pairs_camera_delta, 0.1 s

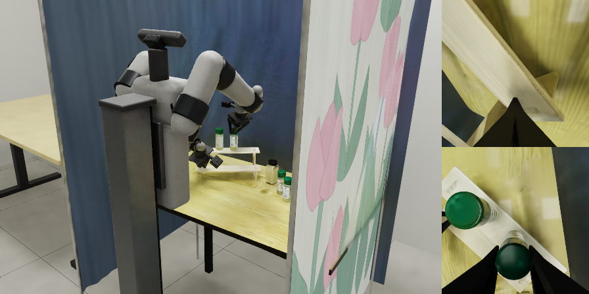R 60 -72 1854, -31 75 59, 70 -24 67, 33. L -76 85 1828, 12 64 75, -61 65 -46, 0. Camera 768, 0 -94 -34

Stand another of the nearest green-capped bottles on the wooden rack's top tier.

R: position x=-1 y=+5 z=+2 rotation rx=-0.3 ry=+0.1 rz=+0.5 grip=-33 | L: position x=-2 y=+6 z=-3 rotation rx=-1.4 ry=-0.1 rz=+0.3
